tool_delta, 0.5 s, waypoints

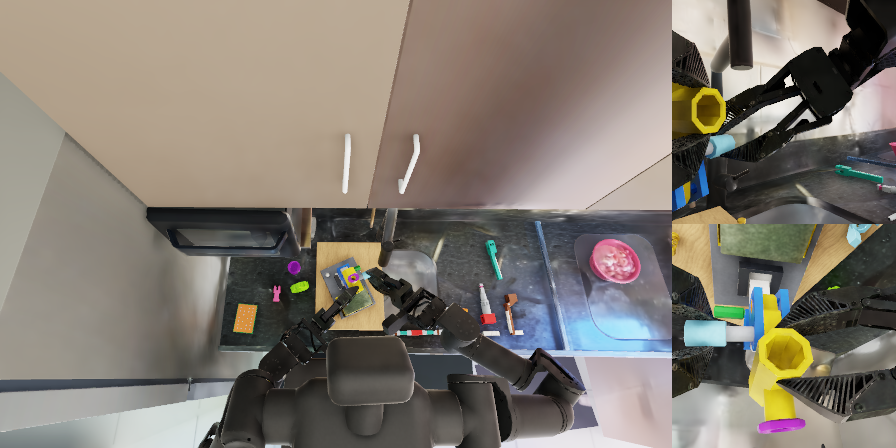R 123 1175 308, -64 51 58, -25 -85 47, 24. L 75 1135 252, 71 -1 70, 0 100 2, 40. Camera 1347, 1 92 39, 100 -1 0

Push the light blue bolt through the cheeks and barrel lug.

R512499504487500495476 L500501500500500500460
